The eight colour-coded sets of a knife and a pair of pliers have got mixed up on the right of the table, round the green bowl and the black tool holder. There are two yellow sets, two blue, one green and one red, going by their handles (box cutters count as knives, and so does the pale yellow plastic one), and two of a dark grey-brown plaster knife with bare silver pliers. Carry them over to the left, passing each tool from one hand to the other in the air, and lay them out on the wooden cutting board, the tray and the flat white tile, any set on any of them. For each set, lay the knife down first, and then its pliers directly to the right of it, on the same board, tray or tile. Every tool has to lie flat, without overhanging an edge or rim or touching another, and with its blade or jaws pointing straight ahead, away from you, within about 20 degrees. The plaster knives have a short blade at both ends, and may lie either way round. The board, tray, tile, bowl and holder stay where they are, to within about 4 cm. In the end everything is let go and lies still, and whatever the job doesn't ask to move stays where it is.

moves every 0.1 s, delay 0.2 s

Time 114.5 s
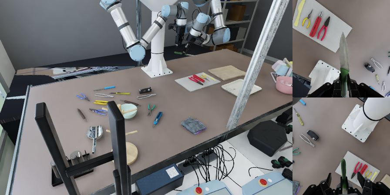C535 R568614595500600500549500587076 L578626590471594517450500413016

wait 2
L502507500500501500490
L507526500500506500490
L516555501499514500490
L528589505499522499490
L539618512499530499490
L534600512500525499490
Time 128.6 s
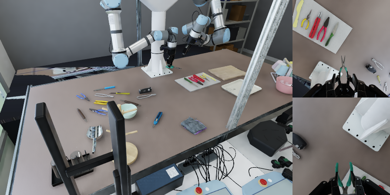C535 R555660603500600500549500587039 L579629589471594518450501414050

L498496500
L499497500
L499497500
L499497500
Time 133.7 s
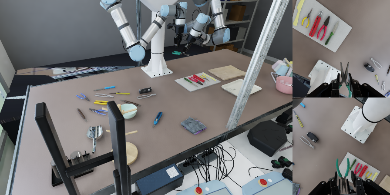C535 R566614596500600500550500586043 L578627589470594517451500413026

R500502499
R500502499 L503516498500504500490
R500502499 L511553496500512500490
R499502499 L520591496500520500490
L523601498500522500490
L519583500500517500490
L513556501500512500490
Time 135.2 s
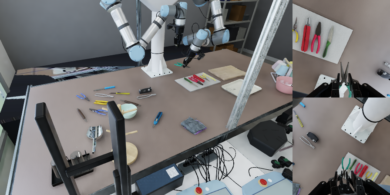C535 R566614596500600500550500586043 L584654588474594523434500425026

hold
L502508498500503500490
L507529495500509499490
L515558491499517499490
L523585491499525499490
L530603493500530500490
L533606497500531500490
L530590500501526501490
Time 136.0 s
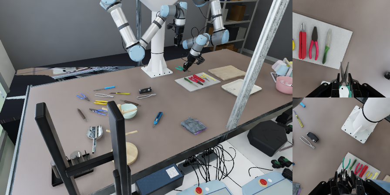C535 R566614596500600500550500586043 L587666587478594525426500433026

L522563502501519501490
L514538502501511500490
L508520501500506500490
L504509501
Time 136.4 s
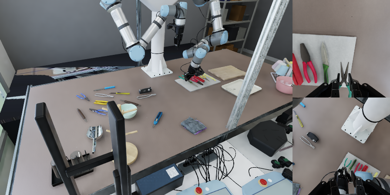C535 R566614596500600500550500586043 L594687586483594530413500451026

L502504500
hold
hold
hold
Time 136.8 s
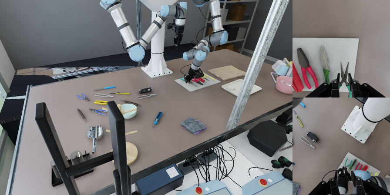C535 R566614596500600500550500586043 L595691586485594531411500454026

hold
R500504498
R499513492
R496527482
R492545468
R485563453500499500500
R476579438
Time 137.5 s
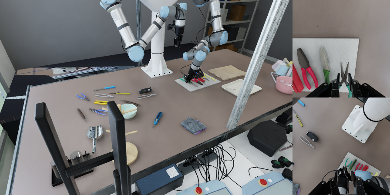C535 R566617595500600500550500586043 L595691586485594530411500455026

R465593425500498501500
R469575438
R457582429
R442587421499498501500
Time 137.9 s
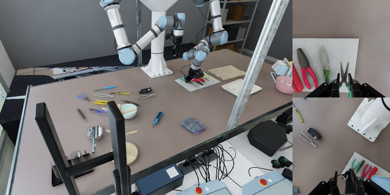C535 R561634582500600500549500587043 L595691586485594530411500455026

R450570436
R433577426
R416581420500498500500
R429564435
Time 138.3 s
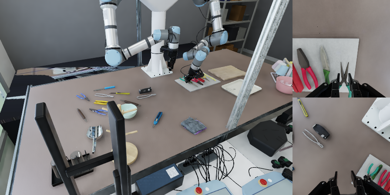C535 R550653565499600500548500588043 L595691586485594530411500455026

R410568428
R393567426500498500500
R411553441
R395553440
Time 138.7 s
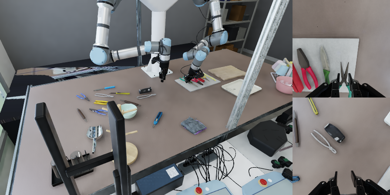C535 R532671549499600500547500588043 L595691586485594530411500455026

R383549442500498500500
R405537455
R394534457
R390530461500498500500
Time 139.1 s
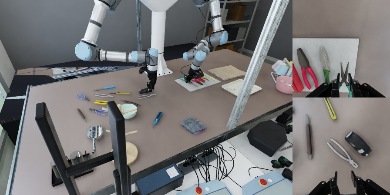C535 R507684534500600500545501589043 L595691586485594530411500455026

R386526465
R389521470
R403516477
R426510485
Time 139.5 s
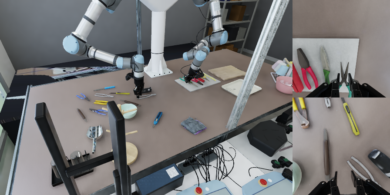C535 R482692525500600500544500590043 L595691586485594530411500455026

R451506491
R470503495
R484502497
R491501498
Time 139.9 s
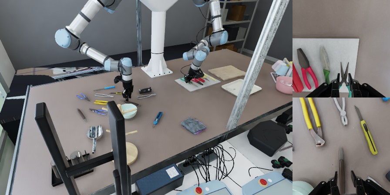C535 R463695521500600500543500590043 L595691586485594530411500455026

R495500499
R497500499
R497500499
R498500499
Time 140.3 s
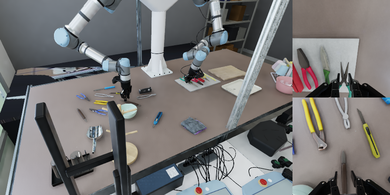C535 R461695521500600500543500590043 L595691586485594530411500455026

R498500499
R499504499501499500500 L500506500
R501508499 L500512500
R502512500 L500518500
R503512500 L500518500
R502513501 L499517501
R501512500 L499515501
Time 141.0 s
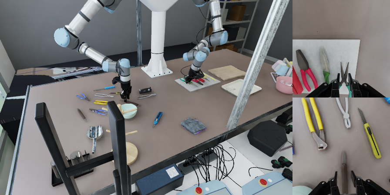C535 R461696520500600500543500590043 L596693586485594530411500454026

R500510500 L498512501
R500509499 L498509501
R499506500500500500460 L498506500500501500514
R499504500500500500460 L498504500500501500510
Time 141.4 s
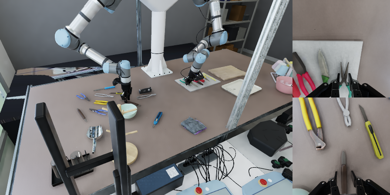C535 R461699521500600500542500591043 L596697586485594530411500454026

R499502500500500500460 L497502500500501500510
L497501500500500501510
R499501499500500500474 L497501501500500501509
R499501499500500500483 L497500501
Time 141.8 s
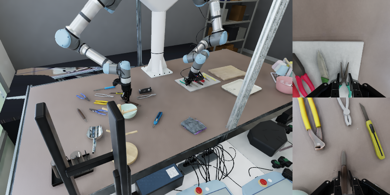C535 R461700521500600500542500591022 L596698586485594530411500455033

R499498499500500500483 L498498501
R499495499500500500483 L499495501
R499484500 L499484501
R499473500 L499473501
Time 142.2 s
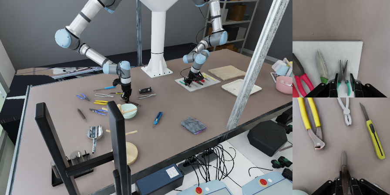C535 R461700521500600500542499591017 L596698586484594530411500455036

R503459504 L497459501500500500506
R507448507 L495449501500500500506
R507457507 L495457502500500500506
R505468505 L496469501500500500506
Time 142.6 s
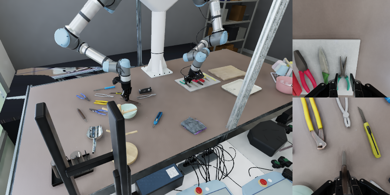C535 R462695521500600500542500591017 L595692586484594530411500455036

R503481503 L496481500
R501490501 L497490500
R500495501 L498494500
R500497500 L498496500
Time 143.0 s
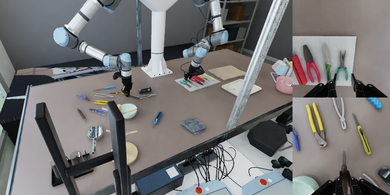C535 R463686522500600500542500591017 L595684587485594531411500454042

L498497500
L498498499
L498498499
L499499499
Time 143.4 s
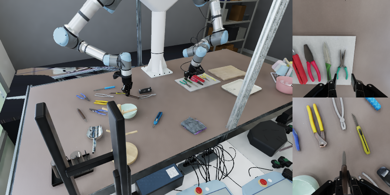C535 R463685522500600500542500591017 L595683587485594531411500455042

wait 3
R507501503
R530503510499501501490
R563504523
R601504543499502502490
R635501567
R614499560
R630492582499502501490
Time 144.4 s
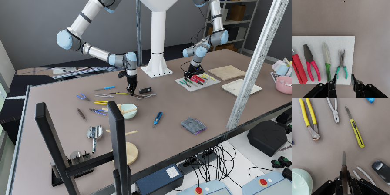C535 R476686527499600500543500590017 L594683587484594530411500455042

R595492565
R612483589
R584485571
R600474596500502500490
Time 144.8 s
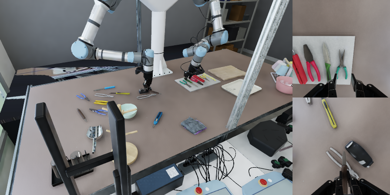C535 R505685543498600499545501589017 L594683586484594530411500455042

R575478576
R586466599500503499490
R564472577
R571462595
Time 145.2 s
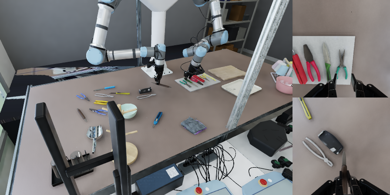C535 R528680562498600499546502589017 L594683586484594530411500455042

R569454602501502498490
R554462583
R548460580501502499490
R535467562
